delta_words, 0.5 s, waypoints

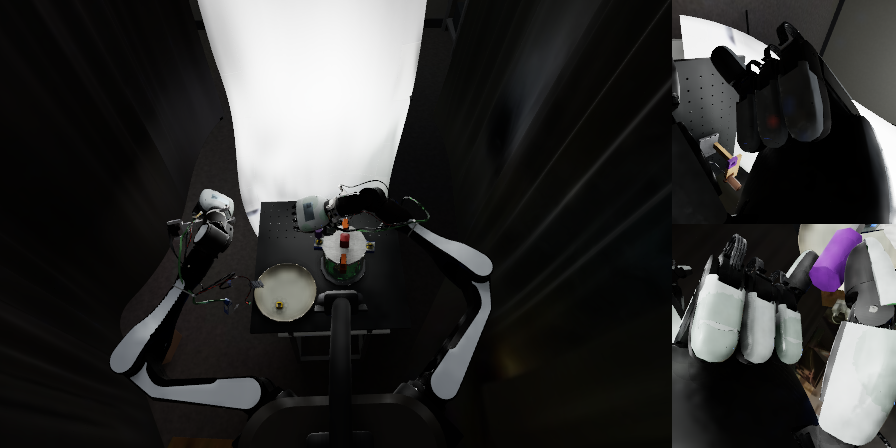R -40 945 586, -3 97 -24, 99 0 -10, 21, tips 39 95 68, 43 51 75, 23 76 1, 39 72 -12, 53 71 -25. L -353 940 587, 0 100 0, -4 0 100, 27, tips 33 -100 76, 36 -50 82, 15 -76 10, 30 -76 -4, 44 -76 -15. Camera 1157, 1 84 54, 100 -1 0

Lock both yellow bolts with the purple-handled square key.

R right 1 down 13 tipnear 1 close 21t500500500i500500500m500500500r500500500 L right 4 cw 1 open 6t500500500i500500500m500500500r500500500
